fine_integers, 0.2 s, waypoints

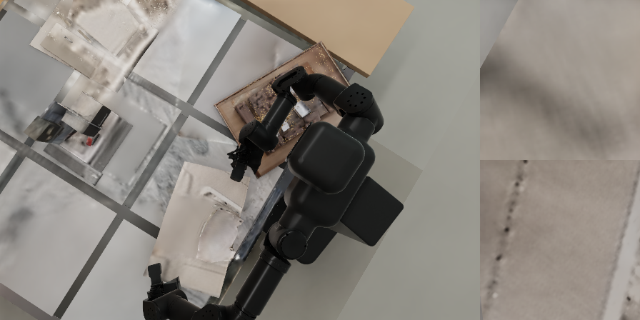R 259 110 70, -1 46 -89, 97 22 10, 0. L 237 718 74, 5 10 -99, -69 -71 -11, 0. Camera 203 180 1386, 5 -9 -99, -84 -54 1
25929,10965,7030,-17187,-21953,-5290,0,23701,71846,7437,-28073,11358,-132,0

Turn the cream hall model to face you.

25092,12047,7309,-17028,-21905,-5466,0,24291,72611,7307,-27774,11373,-246,0
